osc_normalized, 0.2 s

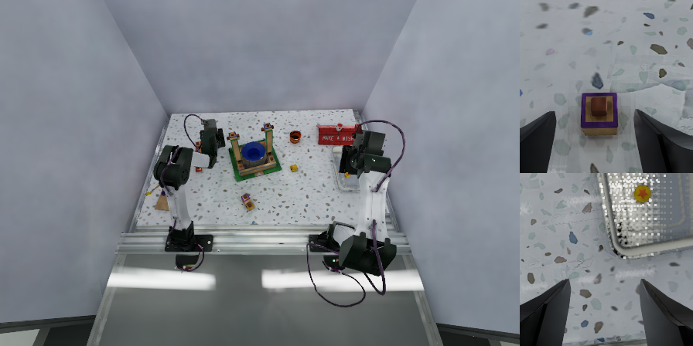R 243 -356 204, 63 -9 -77, -13 -99 1, 51. L 535 243 62, 96 11 -27, 11 -99 -2, 57. Camera -208 -47 932, 51 5 -86, 1 -100 -5

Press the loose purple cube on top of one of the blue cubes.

[0.000, 0.000, 0.000, 0.000, 0.000, 0.000, -0.21, 0.005, -0.005, 0.004, 0.006, 0.000, 0.000, -0.35]
